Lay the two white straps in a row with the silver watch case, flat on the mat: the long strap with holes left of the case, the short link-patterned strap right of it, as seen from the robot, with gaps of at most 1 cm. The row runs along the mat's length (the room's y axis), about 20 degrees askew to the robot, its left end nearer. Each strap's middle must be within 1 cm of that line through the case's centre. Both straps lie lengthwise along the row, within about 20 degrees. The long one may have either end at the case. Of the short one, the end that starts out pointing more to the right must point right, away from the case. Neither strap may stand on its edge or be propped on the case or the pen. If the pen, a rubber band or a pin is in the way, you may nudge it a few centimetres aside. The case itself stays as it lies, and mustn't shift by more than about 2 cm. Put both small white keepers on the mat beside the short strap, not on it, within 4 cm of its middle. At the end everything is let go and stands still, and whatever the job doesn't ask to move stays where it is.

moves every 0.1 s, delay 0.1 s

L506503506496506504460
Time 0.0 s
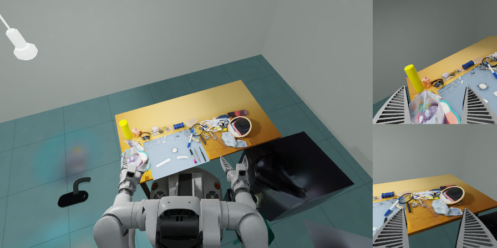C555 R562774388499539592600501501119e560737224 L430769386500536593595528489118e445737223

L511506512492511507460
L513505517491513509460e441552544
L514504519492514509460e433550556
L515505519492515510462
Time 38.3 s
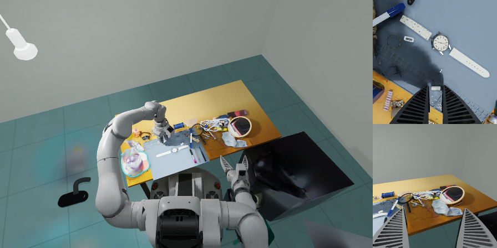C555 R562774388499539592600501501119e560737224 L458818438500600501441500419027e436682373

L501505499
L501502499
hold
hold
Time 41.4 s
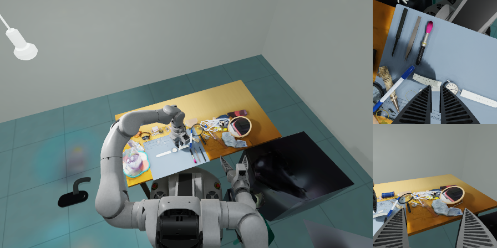C555 R562774388499539592600501501119e560737224 L487814424501600500422501437017e445675371

L514504492500506501500
L517503491500507500500
L514502493500506500500
L512502495500505500500
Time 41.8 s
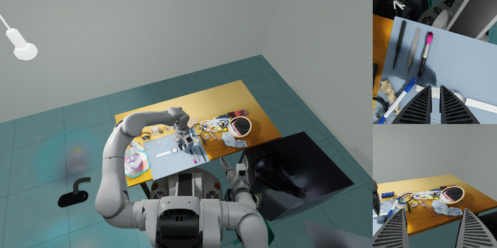C555 R562774388499539592600501501119e560737224 L492815421500600500418500443017e448676371

L508501498501503500500
L502504499
L500506501
L499507502
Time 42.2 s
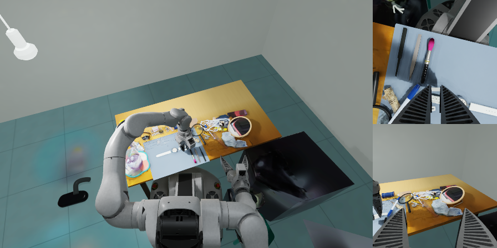C555 R562774388499539592600501501119e560737224 L494816420501600500417500445017e449677371

L499507502
L498507502
L498507502
L498506502
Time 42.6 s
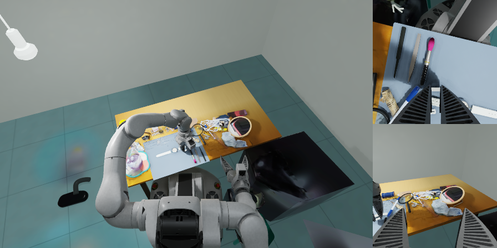C555 R562774388499539592600501501119e560737224 L494818420501600500417500445017e450678371

L499503502
L499502502
L498501502
L498501502
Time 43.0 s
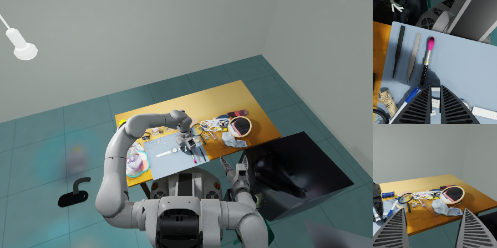C555 R562774388499539592600501501119e560737224 L494819420500600500417500445017e450679371

hold
hold
hold
L500500500500501500514
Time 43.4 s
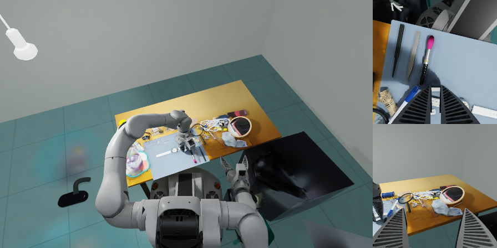C555 R562774388499539592600501501119e560737224 L494819421500600501417500445017e450679371

L500499500500501500512
L500493500500500500508
L500488500
L496474506
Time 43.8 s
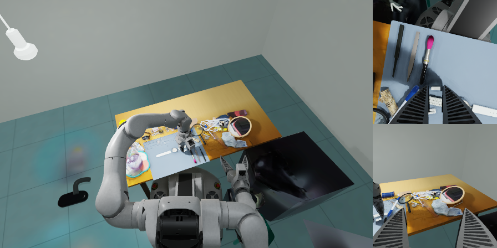C555 R562774388499539592600501501119e560737224 L494818421500600501416500446027e449678371

L493463513
L488455523
L484452530
L490470520
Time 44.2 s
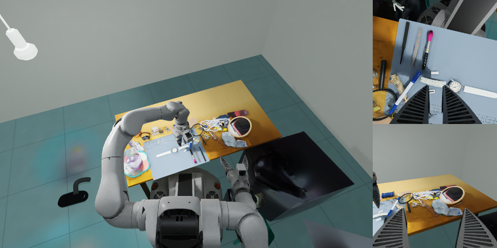C555 R562774388499539592600501501119e560737224 L489804427499600501416500446027e447673370

L498489506
L502498498
L502498498
L503498498
L503498498
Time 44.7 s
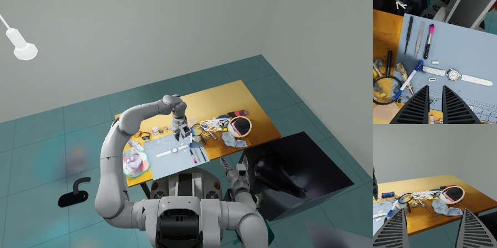C555 R562774388499539592600501501119e560737224 L487799431500600501416500445027e446671370

L502499498
hold
hold
hold
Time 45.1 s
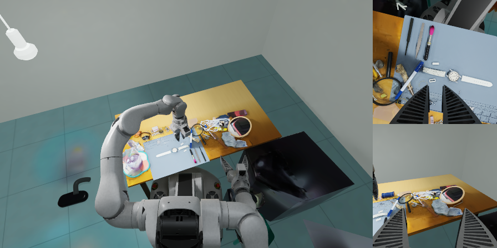C555 R562774388499539592600501501119e560737224 L487799430500600501416500445027e446671370

hold
hold
hold
hold
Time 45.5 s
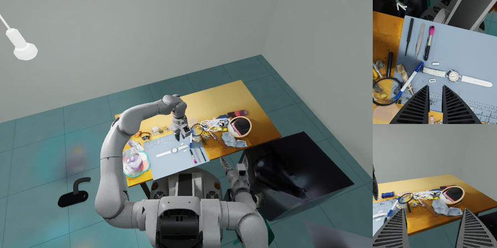C555 R562774388499539592600501501119e560737224 L488799430500600501416500445027e446671370

hold
hold
hold
hold
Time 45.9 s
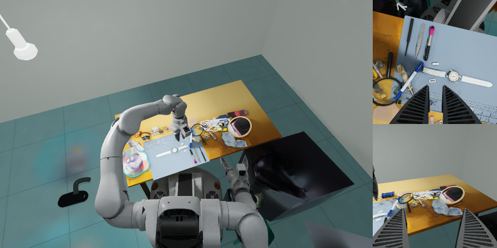C555 R562774388499539592600501501119e560737224 L488799430500600501416500445027e446671370

hold
hold
hold
hold
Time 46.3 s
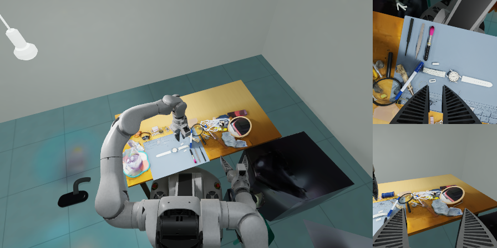C555 R562774388499539592600501501119e560737224 L488799430500600501416500445027e446671370

done
